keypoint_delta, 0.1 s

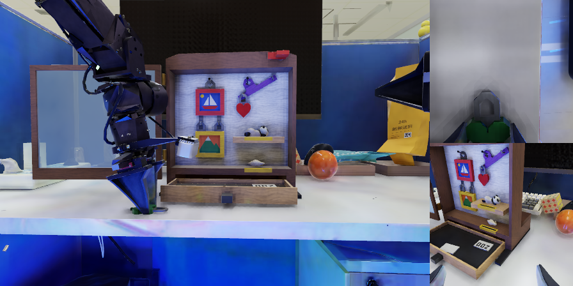R 243 -51 364, -47 1 88, 88 0 47, 67. L -106 112 435, 25 97 -1, -6 0 -100, 31. Camera 124, 0 3 100, 100 0 0

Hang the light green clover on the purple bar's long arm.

R500500500496500498504500502 L500488500501499531497499470
